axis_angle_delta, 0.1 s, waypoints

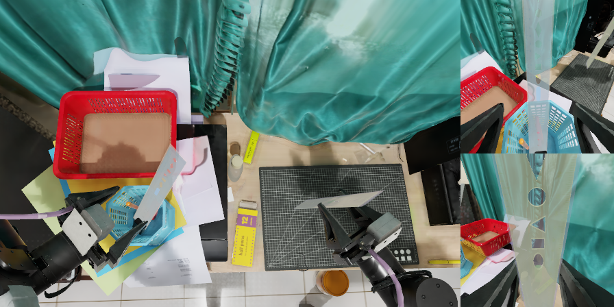R 379 8 214, 85 53 -2, 53 -85 1, 39. L 373 362 216, 61 -70 -37, -76 -65 -3, 70. Camera 318 216 768, 26 -5 -96, -2 -100 5

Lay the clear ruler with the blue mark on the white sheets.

right position: 0.1 0.0 -0.1; rotation: 0.15 0.85 0.50 0.1; gripper: 2.8
left position: 2.9 -3.4 -1.9; gripper: 7.0
